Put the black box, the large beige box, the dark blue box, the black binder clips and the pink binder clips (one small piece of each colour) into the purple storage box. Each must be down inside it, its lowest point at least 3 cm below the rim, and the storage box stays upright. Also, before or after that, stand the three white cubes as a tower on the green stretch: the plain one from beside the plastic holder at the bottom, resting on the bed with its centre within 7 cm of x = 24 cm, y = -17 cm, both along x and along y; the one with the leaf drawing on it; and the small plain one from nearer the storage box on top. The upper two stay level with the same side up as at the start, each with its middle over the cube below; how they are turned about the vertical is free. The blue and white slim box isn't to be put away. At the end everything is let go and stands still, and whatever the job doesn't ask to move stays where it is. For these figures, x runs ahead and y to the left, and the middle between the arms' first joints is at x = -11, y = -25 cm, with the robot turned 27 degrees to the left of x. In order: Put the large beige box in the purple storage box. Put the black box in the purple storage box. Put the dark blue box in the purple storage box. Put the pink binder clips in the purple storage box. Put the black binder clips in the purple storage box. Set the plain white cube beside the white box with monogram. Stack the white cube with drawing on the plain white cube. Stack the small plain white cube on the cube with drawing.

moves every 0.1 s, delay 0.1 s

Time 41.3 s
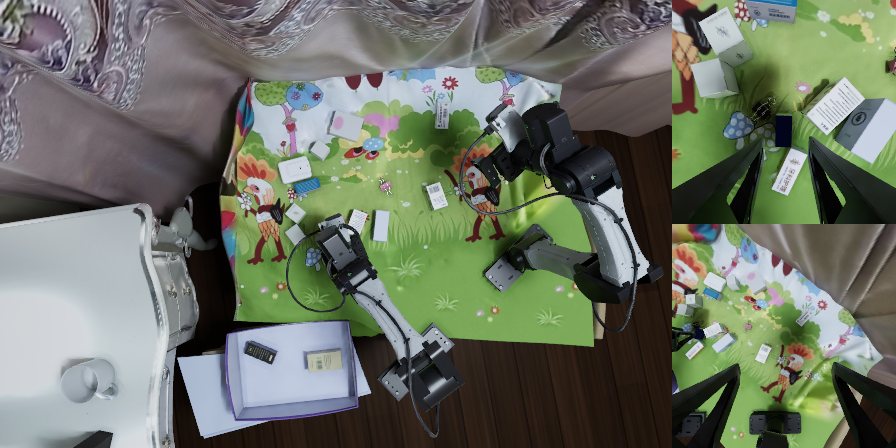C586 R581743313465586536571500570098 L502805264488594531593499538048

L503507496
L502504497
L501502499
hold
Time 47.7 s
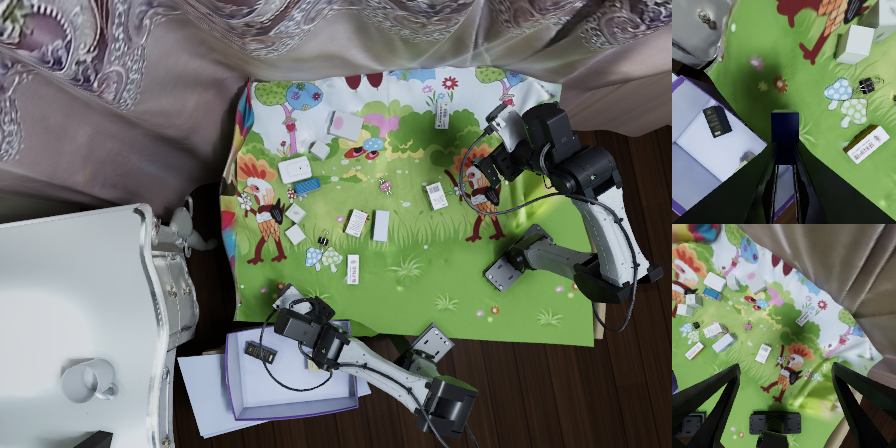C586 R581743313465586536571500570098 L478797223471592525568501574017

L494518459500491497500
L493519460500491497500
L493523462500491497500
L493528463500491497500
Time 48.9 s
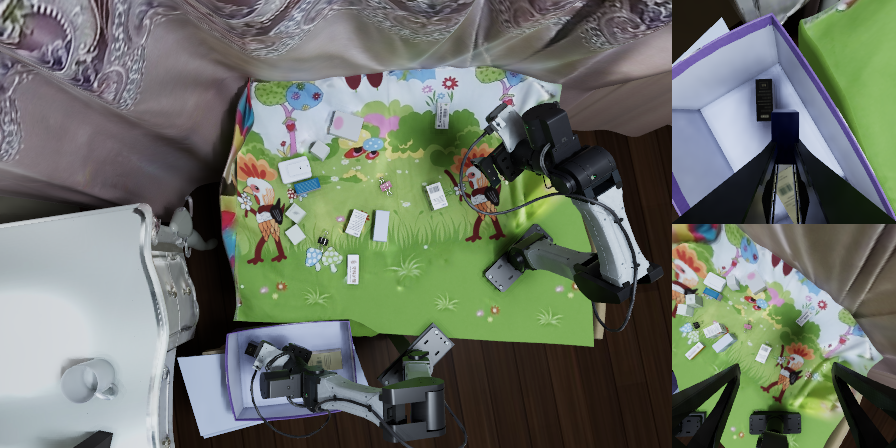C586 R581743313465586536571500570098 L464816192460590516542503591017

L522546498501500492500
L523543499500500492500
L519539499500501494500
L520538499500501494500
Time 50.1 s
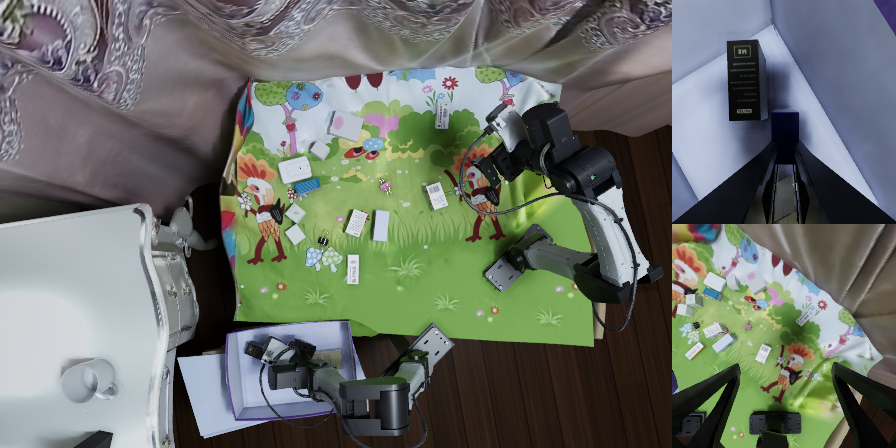C586 R581743313465586536571500570098 L465836191461591516542502591017

L519517499500500494539
L518517499500500494539
L518517499500500494520
L515514499500500495500
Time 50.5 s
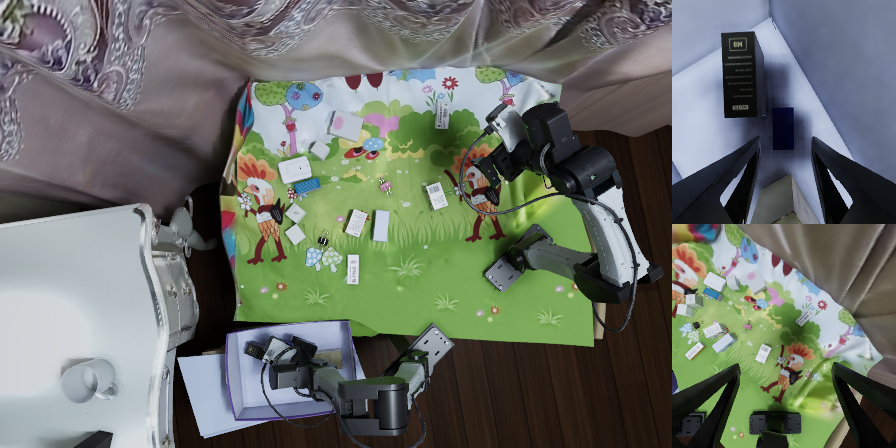C586 R581743313465586536571500570098 L467838191463591516543501590055

L509508499
L503503499
L498501500
L495501500
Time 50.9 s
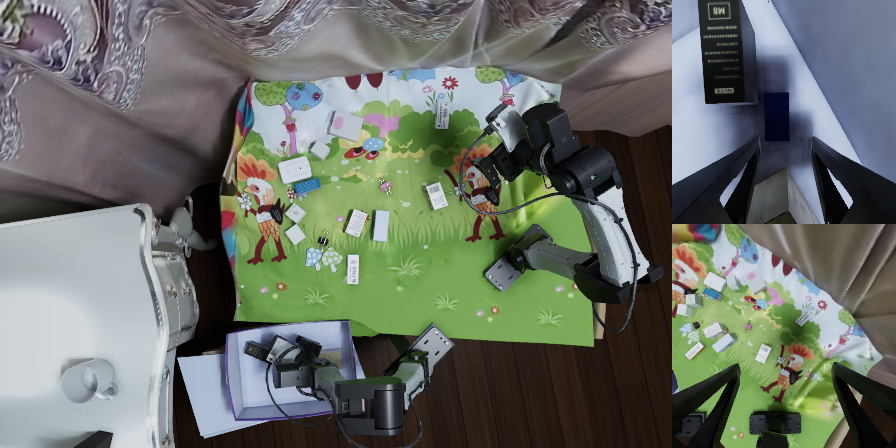C586 R581743313465586536571500570098 L470841191466593516543500590055

L491500500
L489498500
L487495500
L489495500
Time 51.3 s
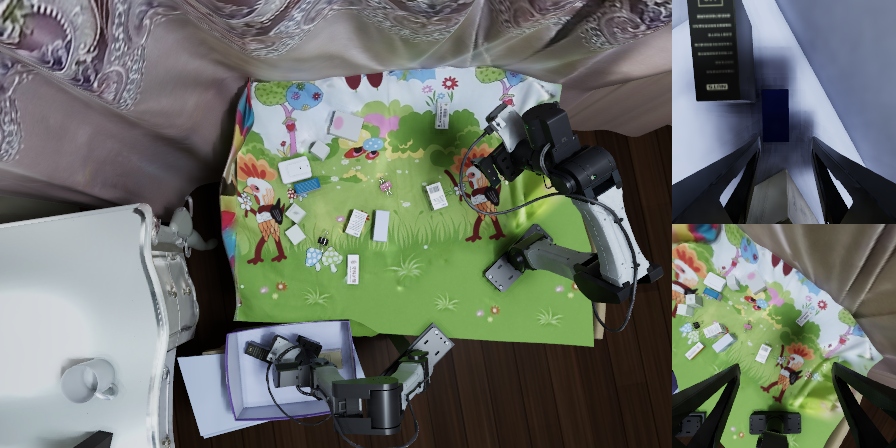C586 R581743313465586536571500570098 L470842191467593516543499590055

L490495500
L491496500
L491496500
L493496500
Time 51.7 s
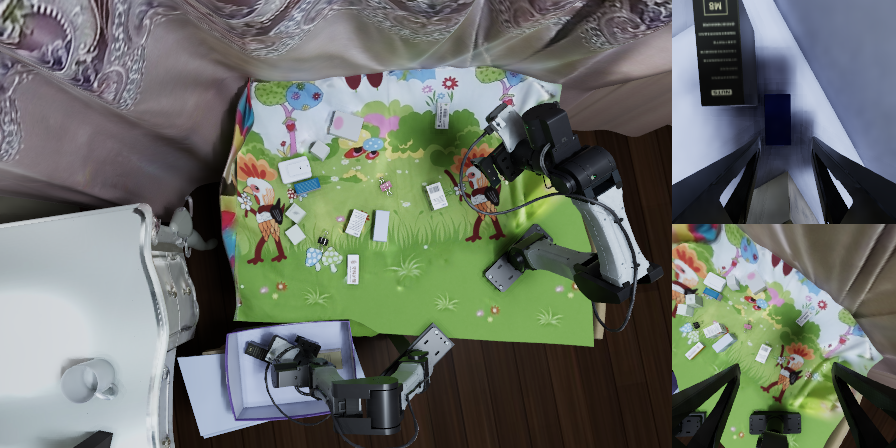C586 R581743313465586536571500570098 L469841191467593516543500590055

L496498500
L498499501
hold
hold
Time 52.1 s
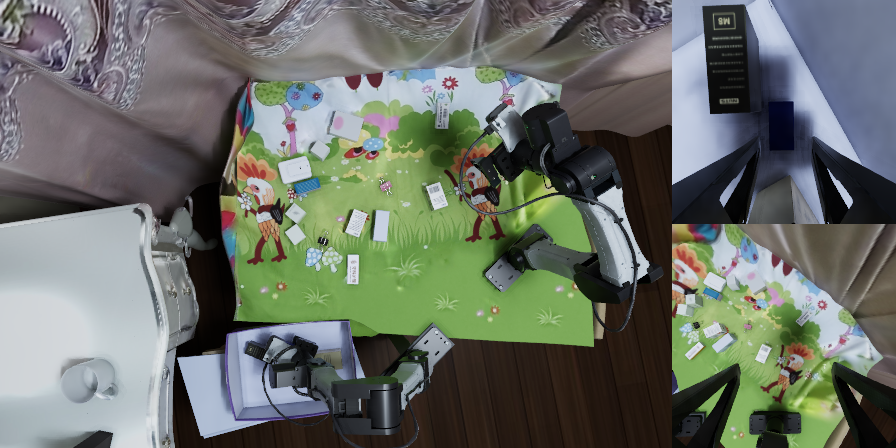C586 R581743313465586536571500570098 L468841191466593516543500590055

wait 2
L498495500
L496490500
L493481500
L489472500
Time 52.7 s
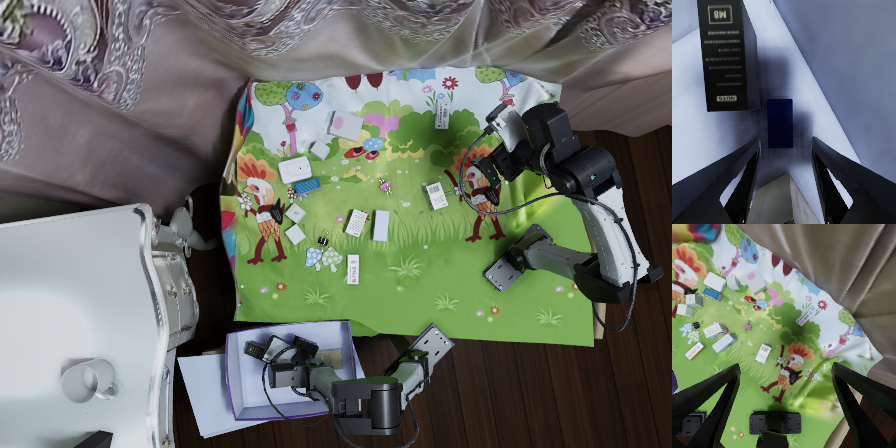C586 R581743313465586536571500570098 L469841191469594516543498590055

L489459500500500505500
L489451500500500506500
L495448502500500506500
L498448505500501506500
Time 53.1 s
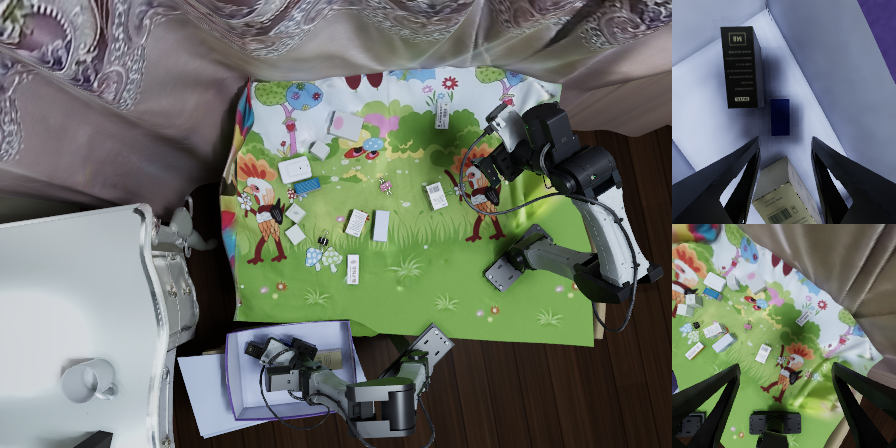C586 R581743313465586536571500570098 L469831191471594516542497590055

L501450509500501505500
L501451513500502505500
L502454519500503504500
L504456521500503504500
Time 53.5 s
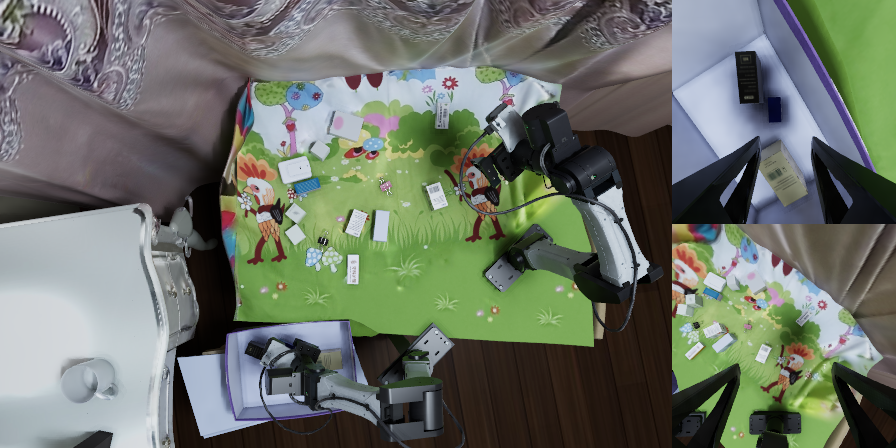C586 R581743313465586536571500570098 L472817194472594517544497590055

L506460525500503504500
L508462526500503503500
L510466528499503503500
L510468529499503503500
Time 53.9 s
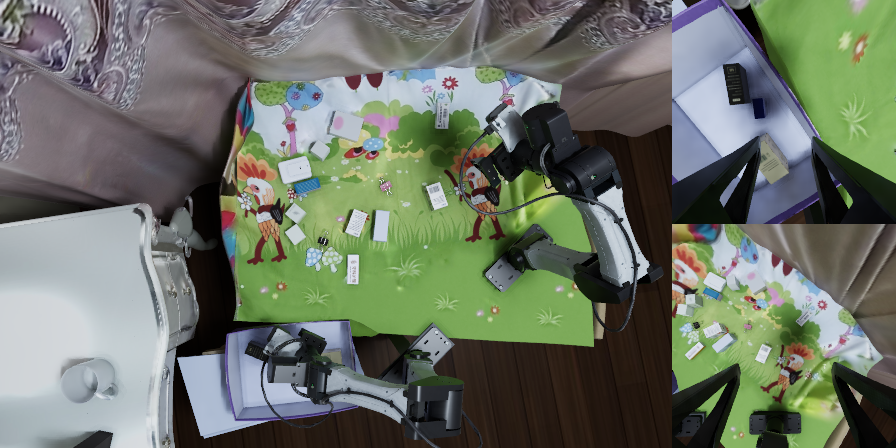C586 R581743313465586536571500570098 L476807202475595519550496587055

L512472531499503502500
L513474532500502502500
L514477532500502502500
L515478532499502502500
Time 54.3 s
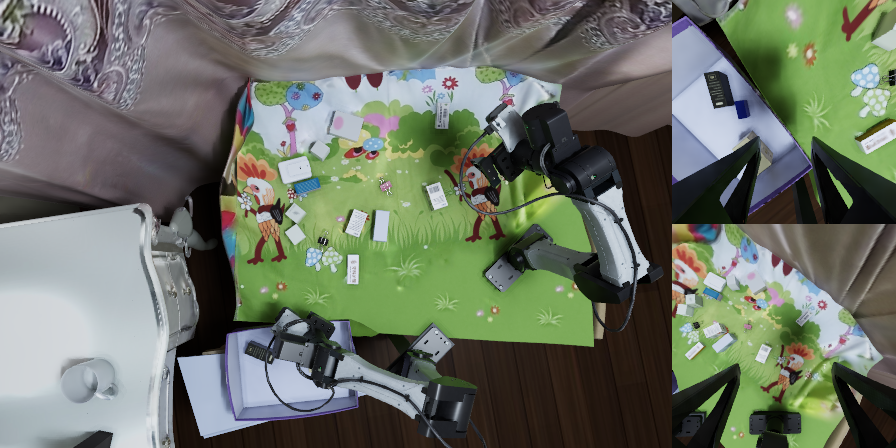C586 R581743313465586536571500570098 L482800214479596521556495583055

L515480533499502502500
L515481534499502502500
L516483533500502502500
L516484534500502502500
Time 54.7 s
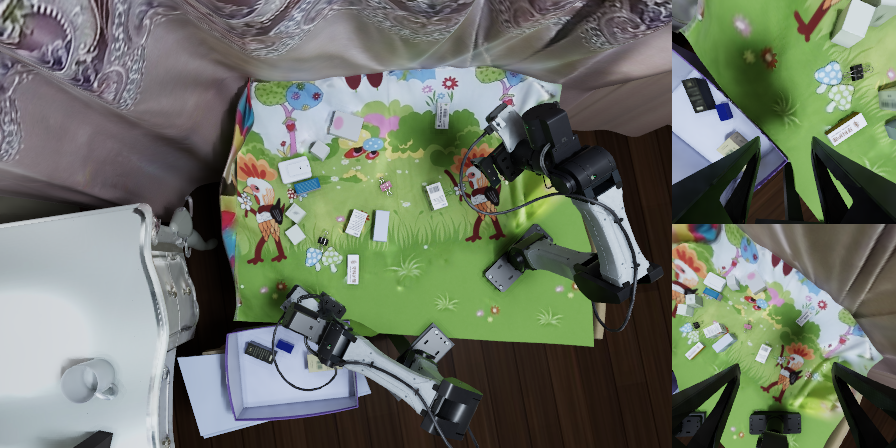C586 R581743313465586536571500570098 L489796226483596521562494579055

L517487533499502502500
L517489534499502502500
L517492534498502501500
L517495534498502500500
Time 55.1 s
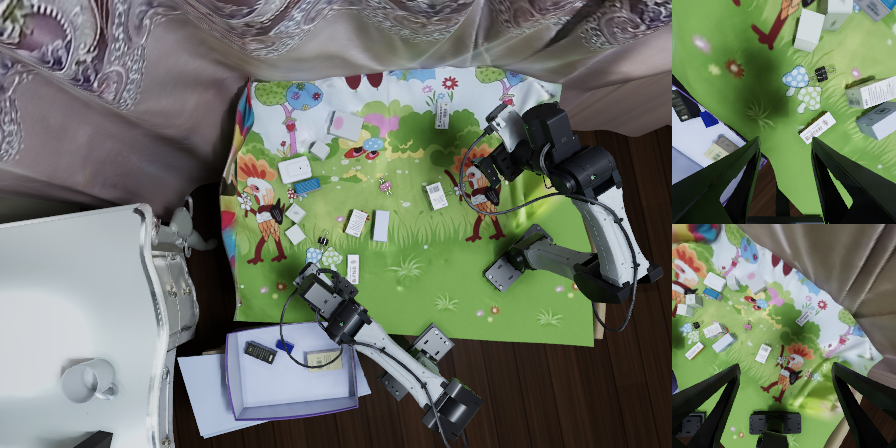C586 R581743313465586536571500570098 L496793238484596521567494574055

L517497534498502500500
L518497534498502500500
L518497534498502500505
L518497534498502501505
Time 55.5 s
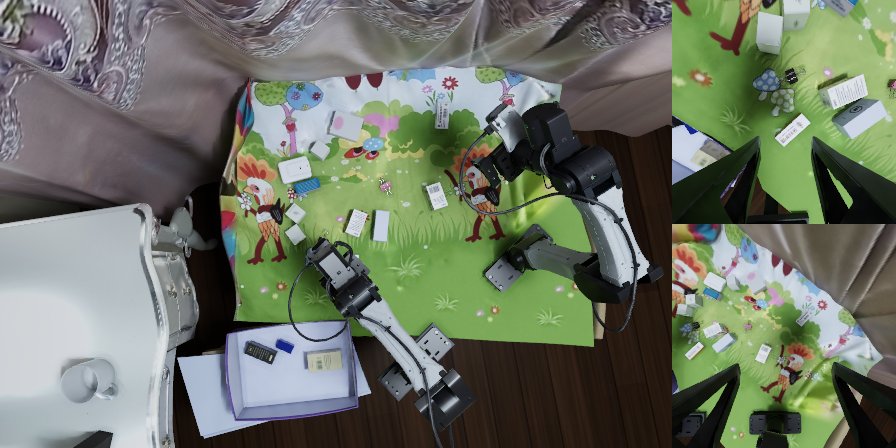C586 R581743313465586536571500570098 L503792250488597520572494569056

L517497534498502501500
L518498534498502501500
L517498535498502501500
L518499535498502502500
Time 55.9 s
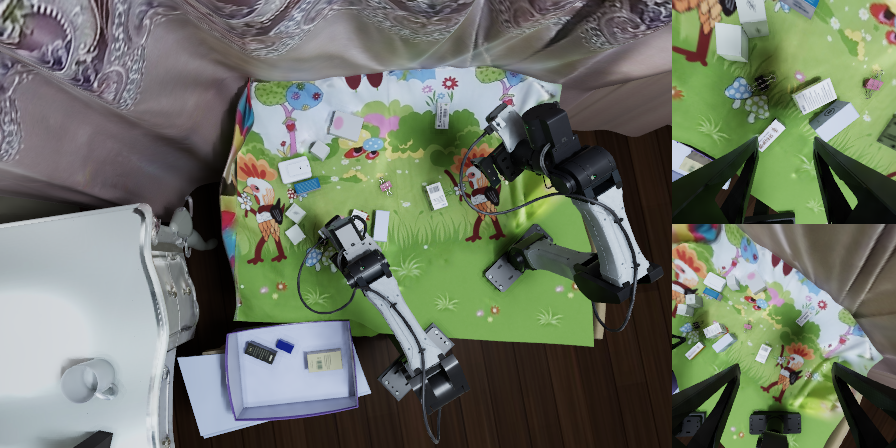C586 R581743313465586536571500570098 L510792262491598519576495565059

L518499535498503502500
L518499535498503502500
L518500535498503502500
L518501535498503502500
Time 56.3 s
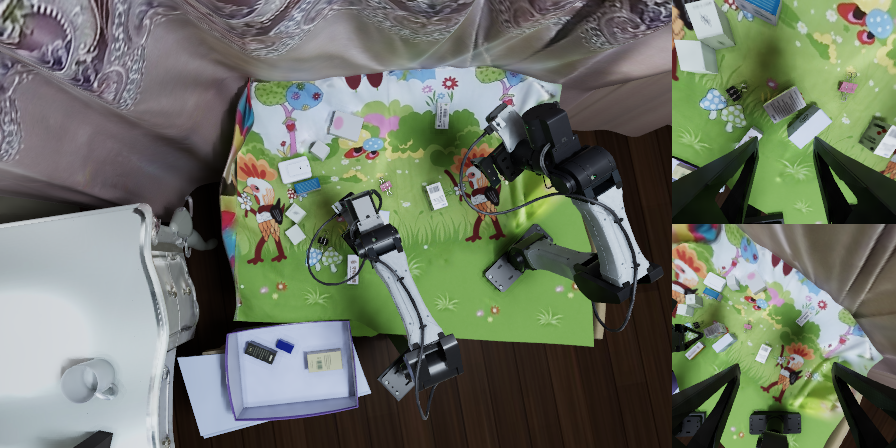C586 R581743313465586536571500570098 L517792274493598517580496560059

L518502535498503502500
L518502536498504502500
L518503536498504503500
L519505536498504503500
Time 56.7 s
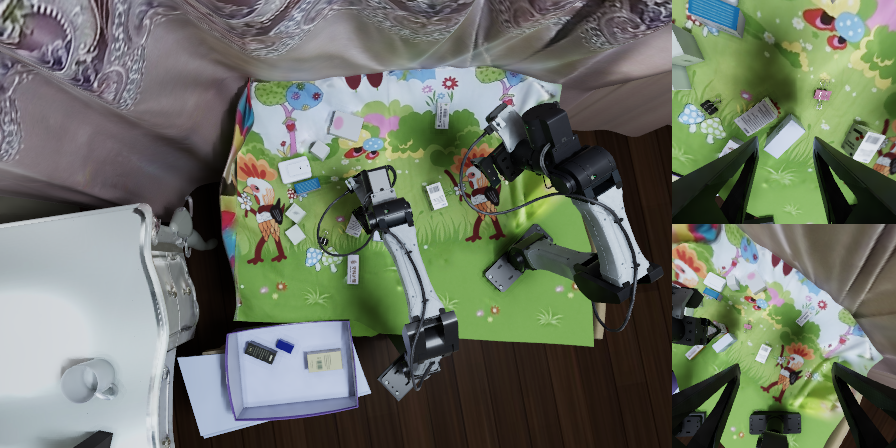C586 R581743313465586536571500570098 L524793287494599515583497555059

L519507535499504503500
L518509534499504503500
L511507522499502503500
L508511517499501503500
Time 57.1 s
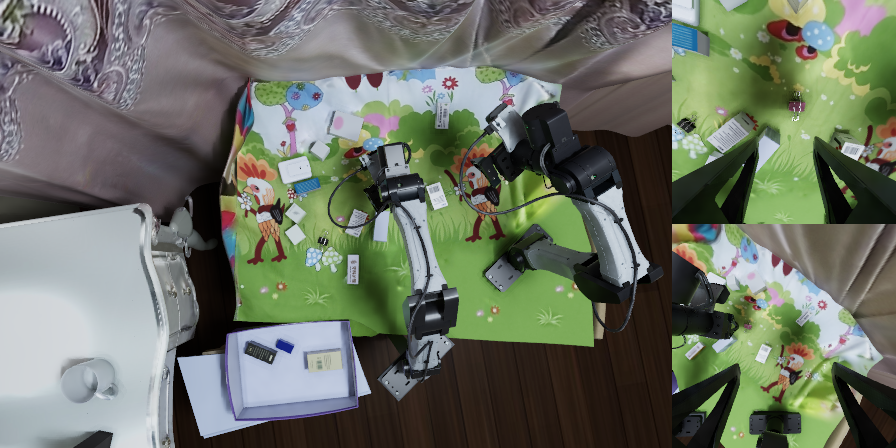C586 R581743313465586536571500570098 L531796298495599513587498550059

L506514514499501503500
L506516515499501503500
L505518510
L502516507
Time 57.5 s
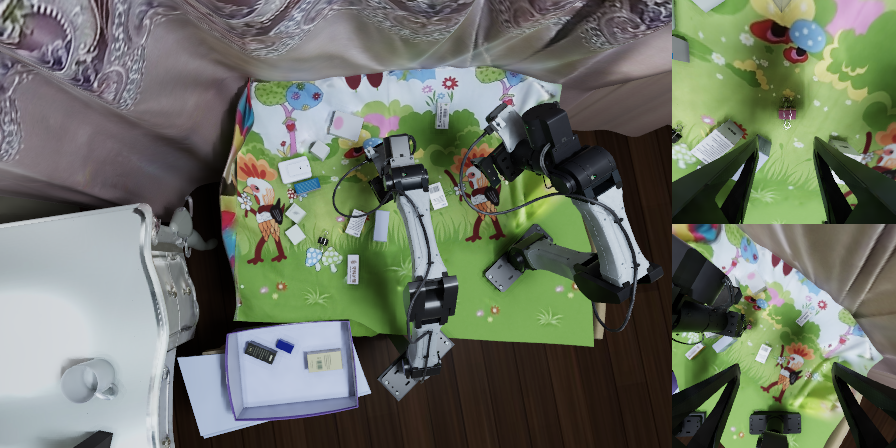C586 R581743313465586536571500570098 L534801303495599512588499548059

L499513503
L499515498
L500518495497500502500
L500518495497500502500
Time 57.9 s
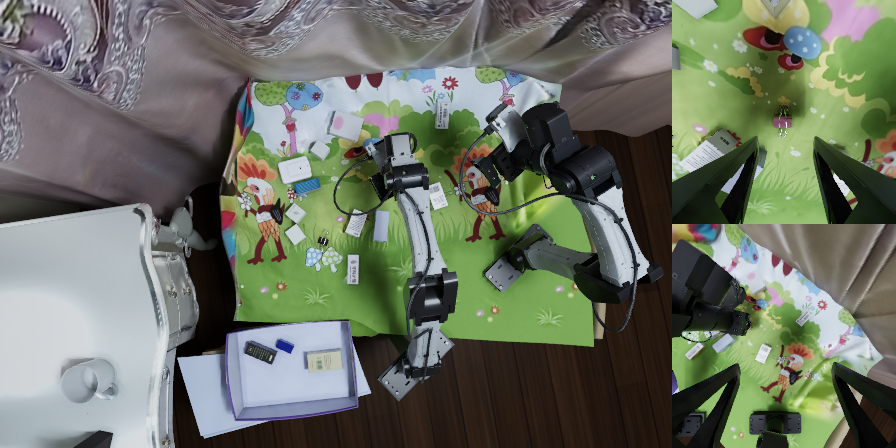C586 R581743313465586536571500570098 L534803305494599515588498548059

L500519495497500502500
L500520494497500502500
L500518494497500502500
L500514494497500502500
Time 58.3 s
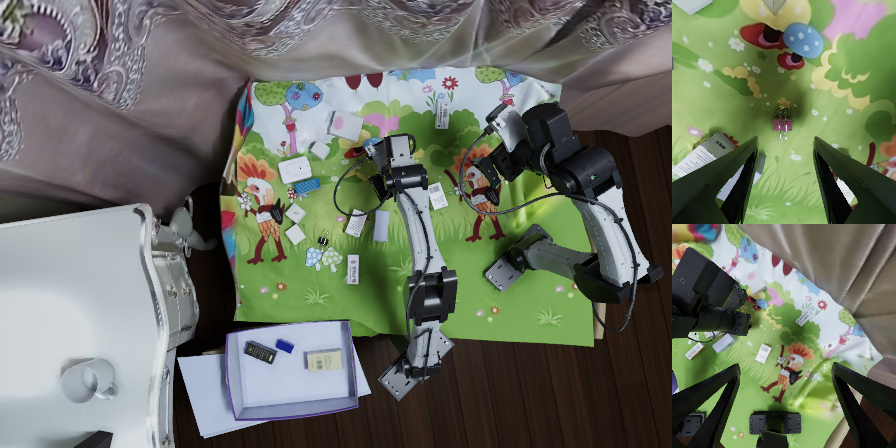C586 R581743313465586536571500570098 L534805305494599515588498548059

L500511494497500502500
L500511495497500502500
L500511495497500502500
L500511495497499502500
L500509495497500502500
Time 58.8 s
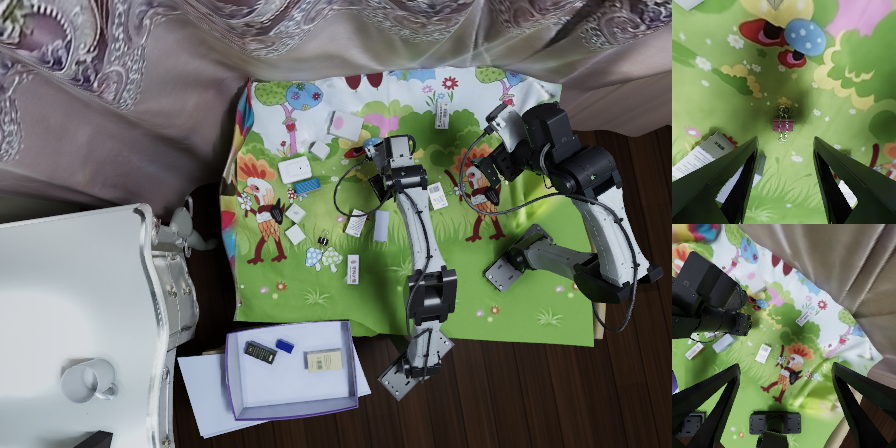C586 R581743313465586536571500570098 L534806305494599514588499548059

L501506497
L501502499
hold
hold
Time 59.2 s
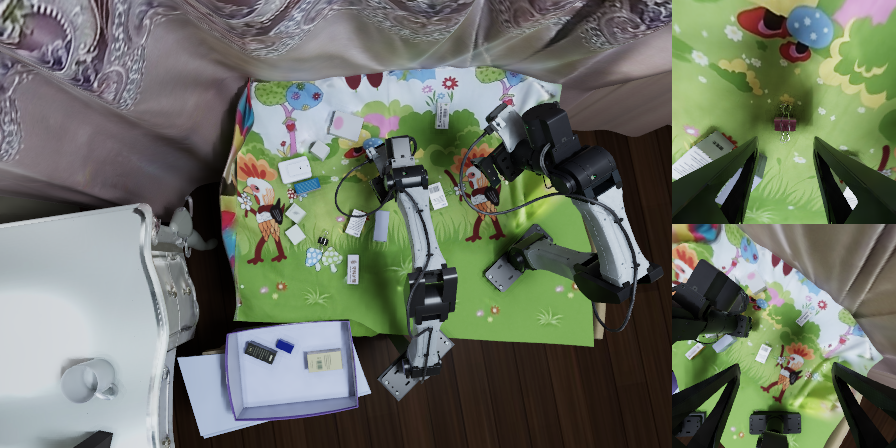C586 R581743313465586536571500570098 L534808304492599512588501548059

hold
hold
L500509500
L499516500500501499500
L500518498
